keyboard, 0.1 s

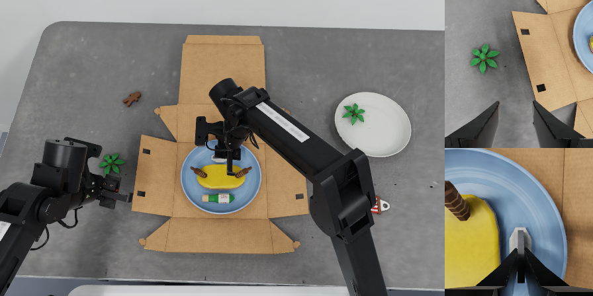R 1 812 390, -26 97 1, 2 -1 100, 6. L -237 697 267, 13 87 47, 96 0 -26, 31. Camera 848, 0 89 45, 100 0 0

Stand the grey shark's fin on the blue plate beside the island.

R> z15
